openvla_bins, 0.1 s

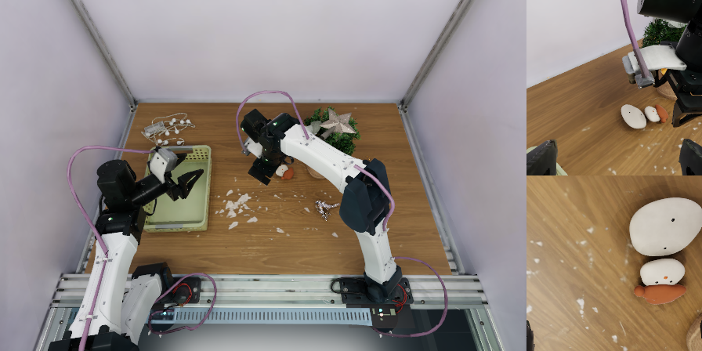R 21 -26 861, -3 30 95, 57 -78 26, 88. L -191 -28 711, 70 -51 51, 71 61 -36, 66. Camera 849, 0 -51 -86

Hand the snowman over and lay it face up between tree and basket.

128 128 128 128 128 128 255 128 128 128 128 128 128 188
